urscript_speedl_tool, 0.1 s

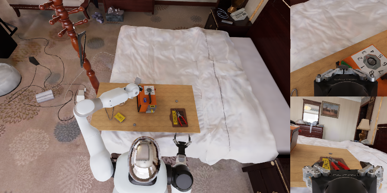R 335 1200 410, 20 9 98, 97 -16 -18, 101. L -27 1098 802, 16 75 64, 90 15 -40, 0. Camera 1411, 2 84 54, 100 -2 0

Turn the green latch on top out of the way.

speedl(in_tool([0.000, 0.000, 0.000, 0.00, 0.00, 0.00]), a=5) # right
rq_move(0) # right
speedl(in_tool([0.005, -0.002, 0.009, 0.00, 0.00, 0.00]), a=5) # left
rq_move(255) # left
